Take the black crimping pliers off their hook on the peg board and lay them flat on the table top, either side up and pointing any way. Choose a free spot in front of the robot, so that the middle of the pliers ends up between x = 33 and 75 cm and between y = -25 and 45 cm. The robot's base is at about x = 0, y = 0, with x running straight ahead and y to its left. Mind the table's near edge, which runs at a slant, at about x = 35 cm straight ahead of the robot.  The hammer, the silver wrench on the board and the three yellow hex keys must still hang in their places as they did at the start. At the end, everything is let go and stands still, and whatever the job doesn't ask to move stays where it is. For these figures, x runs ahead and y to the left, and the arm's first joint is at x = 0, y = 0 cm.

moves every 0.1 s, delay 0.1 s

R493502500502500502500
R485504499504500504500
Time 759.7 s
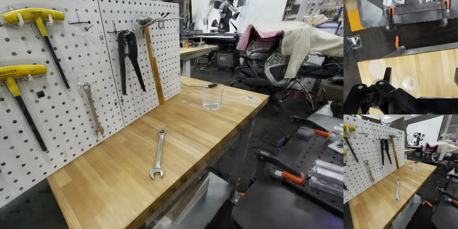C529 R553479360528596502421524444088e629408286

R471507498508499508500
R460511495511499511500
R465510493510500510500
R463511491510500512500
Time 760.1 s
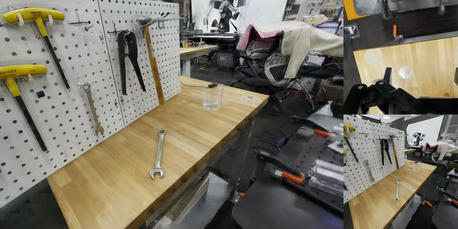C529 R546480361522597510421524444088e629408285

R460511492511501514500
R461511492511501514500
R460511491512501515500
R458511491512500515500
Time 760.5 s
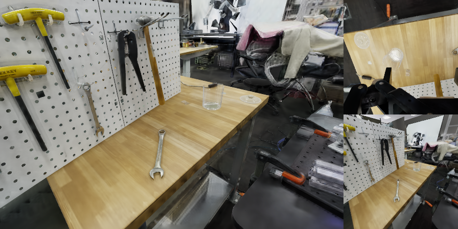C529 R531484361510597523419521445088e629409284

R461510493511500515500
R461510494512500515500
R460511496513500515500
R463510498513501514500
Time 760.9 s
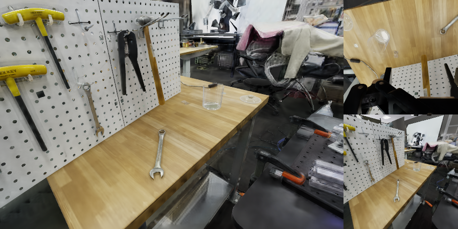C529 R519487359497594533417516446088e628409283

R462511501514501513500
R460511505514501513500
R461511506513500512500
R459513507513500512500
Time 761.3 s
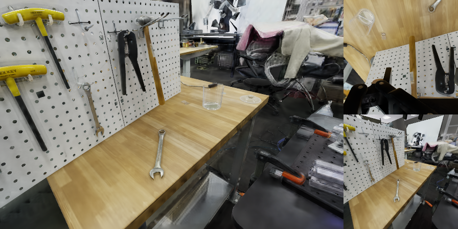C529 R507491358483588545416511447088e625409280

R457514507513500513500
R459513507513500512500
R458514507513500513500
R457514509513499513500
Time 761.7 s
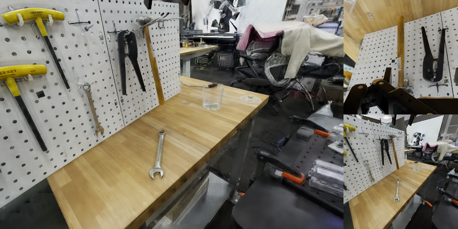C529 R493496359471576558415508448088e613410278

R460512509512499513500
R464511510511500511500
R469505511511500510500
R474499512511501509500
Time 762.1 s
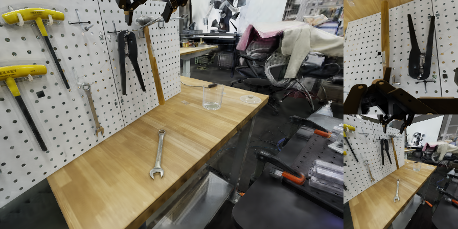C529 R483502360463569562415503447088e601413274

R479496511512501508500
R483494510511501507500
R488492508510501505500
R490492508509501505500
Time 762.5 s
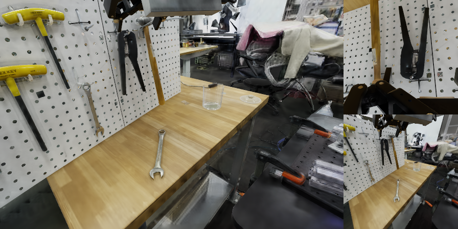C529 R477505362459563566416500446088e592418269

R490492508509501505500
R489494509508501505500
R489495510508501505500
R489495510508501505500
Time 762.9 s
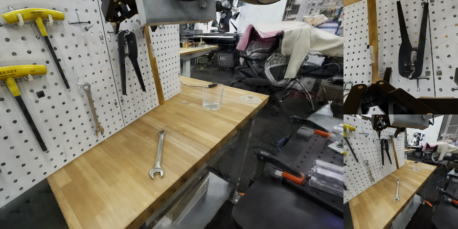C529 R475505363457560568415500447088e588422265

R491494508507501504500
R493492507507501504500
R494491505506500503500
R495491504505500503500
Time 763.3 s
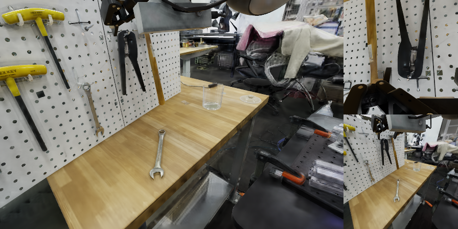C529 R474506364456557570415500447088e585425263

R495492504504501503500
R496492504504501503500
R496493504504501502500
R497495503503500501500
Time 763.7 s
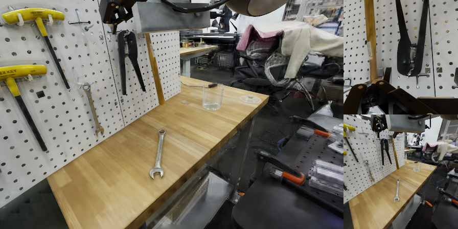C529 R473505365456555571415500447088e585427261

R498497501
hold
hold
hold
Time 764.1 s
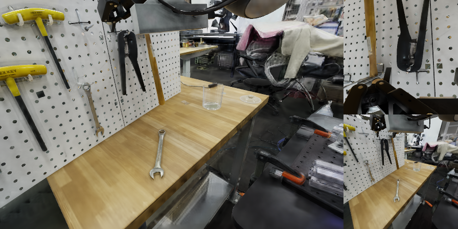C529 R473504366455553572415501447088e584429260

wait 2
R499505504
R497510509499501500500
R493519518
R489526525499503500500
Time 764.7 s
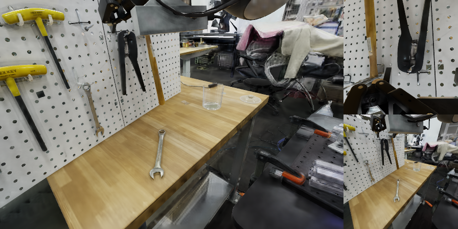C529 R472505367455553572415500447088e582429260

R486528530500503500500
R485524530501503500500
R485519526502503501500
R489511516502502501500
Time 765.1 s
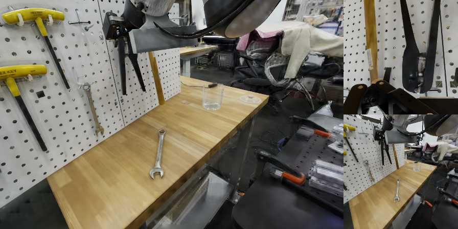C529 R469515377458555572413500450088e571433265

R489507512502501502500
R490505509
R490505508
R491504509502501502500
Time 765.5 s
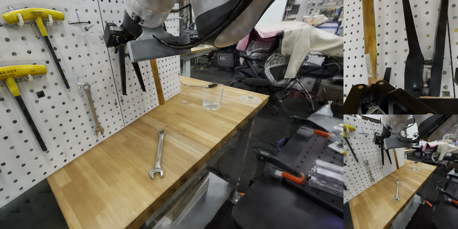C529 R468518380459555573413501450088e565436267

R492502508
R491501507
R491500506
R491500506
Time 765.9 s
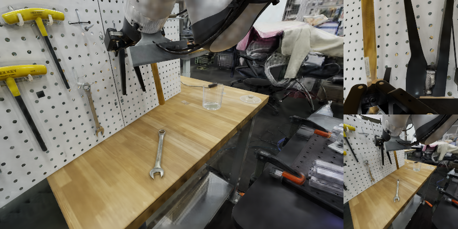C529 R467521383459554573413501451088e562438268

R491500506
R493498504
R494497502
R494496500
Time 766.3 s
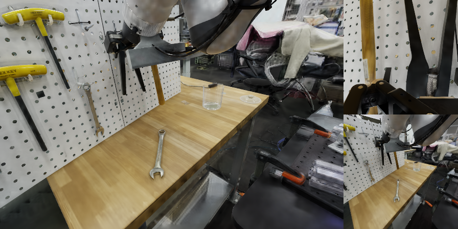C529 R466522384460554574413502451088e560440269

R495495499
R495495499
R495495499
R496495499
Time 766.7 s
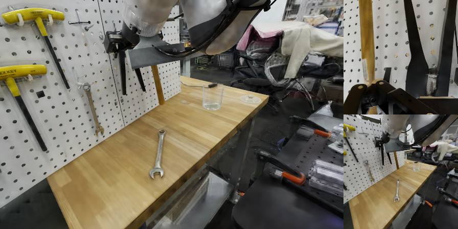C529 R465521384459554574413501451088e560440269

R497497499
R499498499
hold
hold
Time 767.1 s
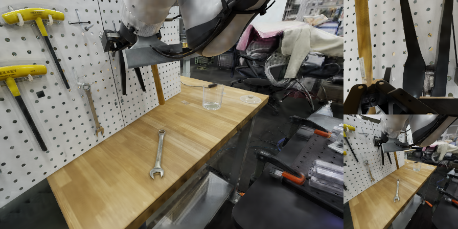C529 R464521385459553574413499452088e559441268

R501499499
R502499500
R502499500
R502499500
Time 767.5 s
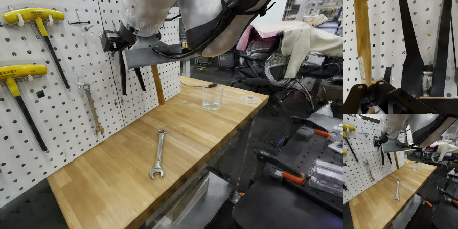C529 R464521384458552574413500451088e559442268

R502499500
R502499500
R502499500
R502500500
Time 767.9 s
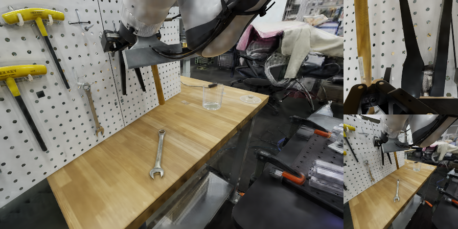C529 R464520384458552574413500451088e559442268

R502500500
R502500500
R502500500
R502500500
R502501499
R502501499
R502501499499501499460
R502500499499501499460
R501500499499500500460
R500500499499500500460
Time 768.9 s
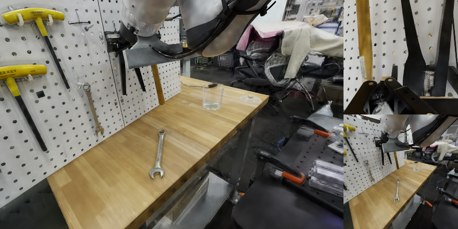C529 R464521384459552575413501451064e560442268

R501500500499500500460
R500500500499500500460
R500500500499500500460
R500500500500500500460
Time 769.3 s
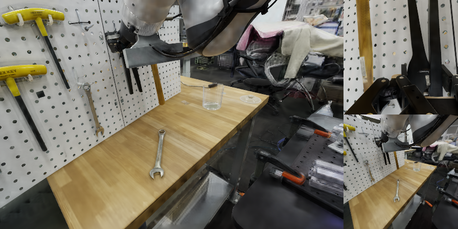C529 R465521384459553574413500451048e560441268

hold
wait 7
R503498497
R507496494
R512494491
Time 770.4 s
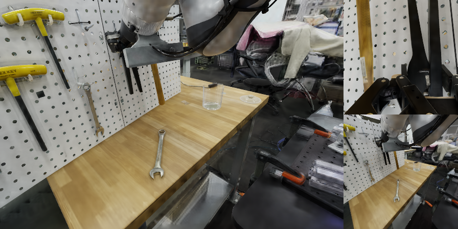C529 R465521384459553574413500451048e561440267

R516492488
R518490488
R518489488
R518490488
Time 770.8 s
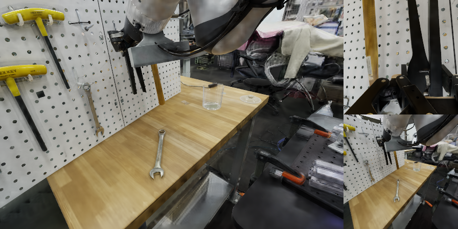C529 R469519380459553574413501451048e565439264

R518491488
R520492487
R521492486
R524492483
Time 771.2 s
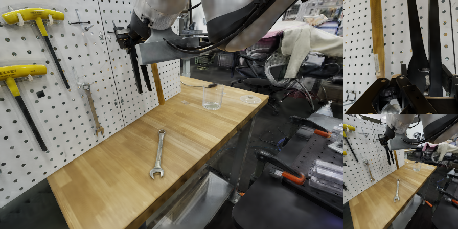C529 R474517377459552575413501451048e571438260

R527492481
R526494482499498494490
R524497484499495488490
R521503488498492482490
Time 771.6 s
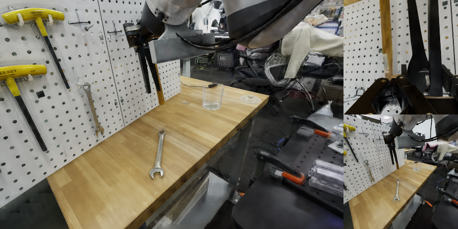C529 R481515372460553575413504451048e578435257

R519508490497490478490
R517514493496489476490
R515518493495488476490
R513520494494486476490
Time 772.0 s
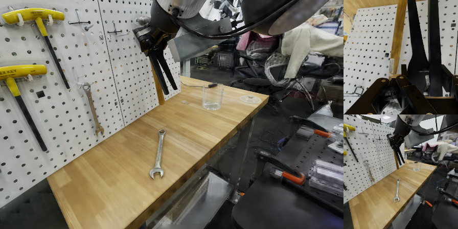C529 R487518369467561572420523444048e584426262

R511520495495486477490
R509520496495485478490
R507519496495485478490
R504517498495484479490
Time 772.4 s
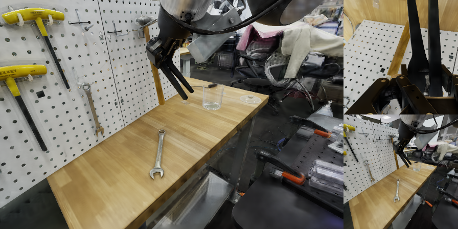C529 R493525368475571566436539434048e587417274

R502516500495483479490
R499514502494483480490
R496514503494483481490
R494514502493482482490
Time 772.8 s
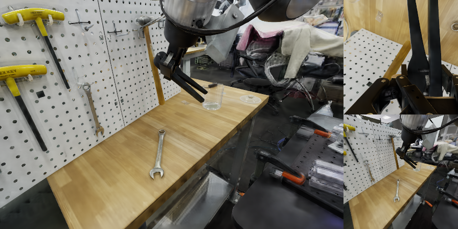C529 R499533367485580558461549422048e587410289

R492514502493482483490
R492513503492481484490
R491511504493481484490
R491509505493481485490
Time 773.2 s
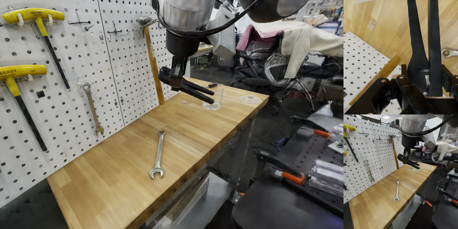C529 R502540367493586550483548414048e586408301

R492509505493482485490
R492510505493482486490
R493512505493482486490
R493513506493482486490
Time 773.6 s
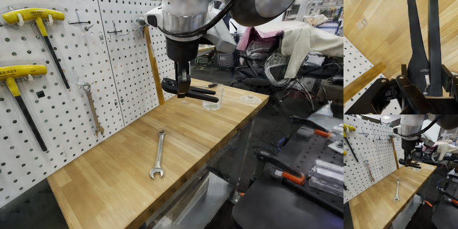C529 R505547366501592539512538408048e583408308

R493514508493482486490
R492516510493481487490
R492517511493481487490
R492518511493481487490
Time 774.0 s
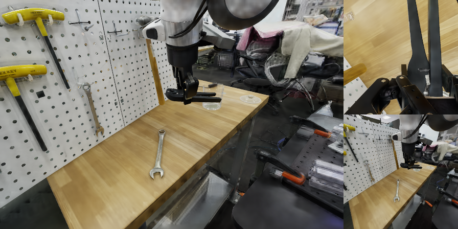C529 R508552366507595529533526409048e579409310

R491519511492481487490
R490519511492481488490
R490520511491481489490
R491523511492485492490
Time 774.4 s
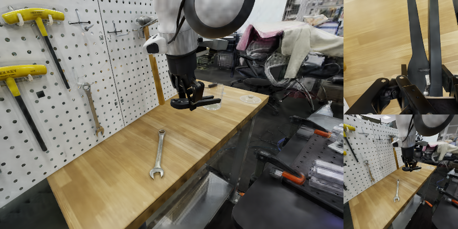C529 R511559367517596520556507418048e572413311

R492525510494488494490
R494529510497493497490
R496533509499496499490
R495533509
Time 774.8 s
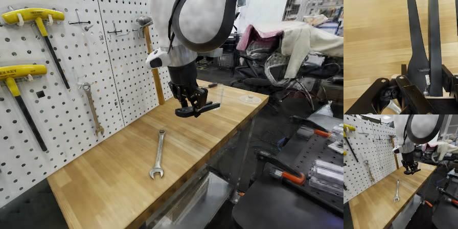C529 R514566367522596516564498423048e566417313

R494531509
R491522508501500503490e479517496
R491517507501500503490e483515495
R490514506501500503490
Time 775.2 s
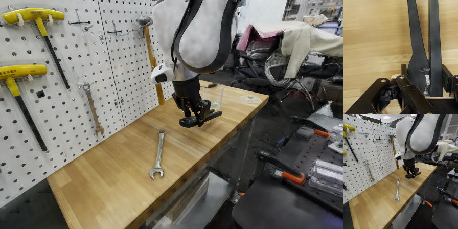C529 R517576368523596515564497423048e560422312

R489510506502500504490
R489510506502500504490
R489509505501499504490
R490510503501499503490
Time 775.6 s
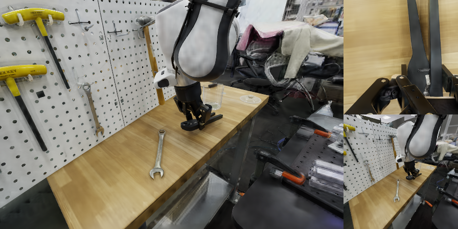C529 R518578369523596516564497423048e557424311

R490508503501500503490e491508496
R491508504501500504490e491509496
R491508505501500504490
R491506505502499503490
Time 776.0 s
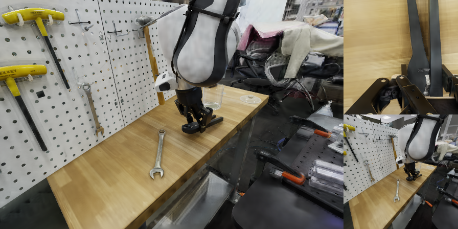C529 R519581368523596515564497423048e556426310

R490504505502499503490
R490503505502499503490
R490502505502500503490
R490502505502500503490
R490502505502500503490
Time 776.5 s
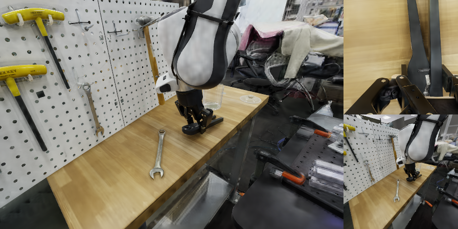C529 R519582368522596515564497423048e555426310

R491502504501499503490
R492502503
R494501502
R495501500
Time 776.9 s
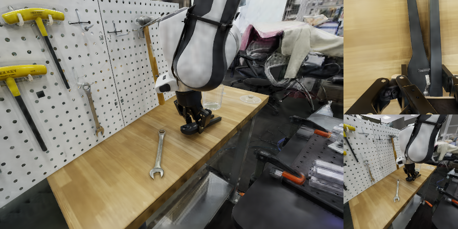C529 R517582369520596517565500424048e554427310

R496500500
R497500500
hold
hold
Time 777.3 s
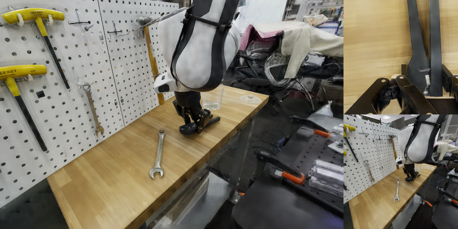C529 R516582369520597517565500424048e554427310

hold
hold
hold
hold
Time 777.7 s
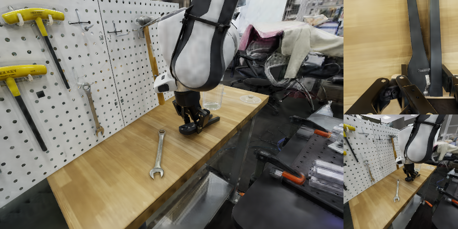C529 R516582370519597517565500424048e554427310

hold
hold
R501500499500500499540
R501500499500500499540
R501500499500500499540
